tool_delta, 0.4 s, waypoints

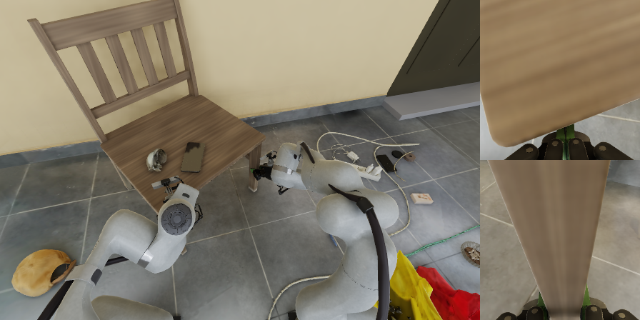R 101 959 793, -61 51 61, 72 2 70, 30. L -213 760 426, -25 81 53, 89 -2 45, 2. Camera 1146, 2 75 66, 100 -2 0

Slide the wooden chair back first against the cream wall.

R506475499499502499471 L524476505501503502499
